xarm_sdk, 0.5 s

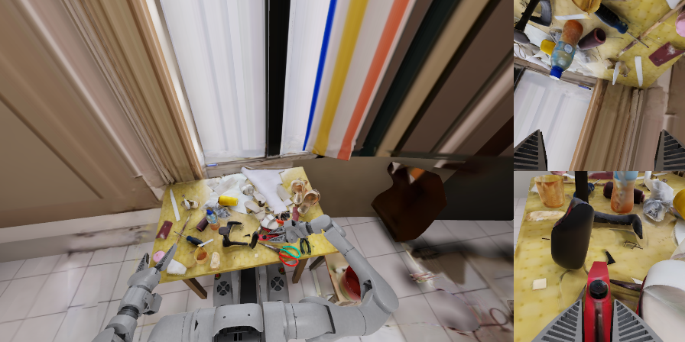R 425 -145 50, 14 78 -60, 99 -16 3, 30. L 272 334 322, 92 1 -38, -13 95 -27, 119. Camera -77 -61 1121, 69 -3 -72, -6 -100 -3
right.set_servo_cartesian([425.0, -145.1, 50.0, 176.9, -52.8, 83.5])
right.set_gripper_position(214)
left.set_servo_cartesian([272.5, 333.7, 321.7, -144.4, 61.8, -140.2])
left.set_gripper_position(842)

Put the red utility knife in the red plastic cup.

right.set_servo_cartesian([424.1, -147.2, 53.3, 175.8, -53.4, 84.8])
right.set_gripper_position(102)
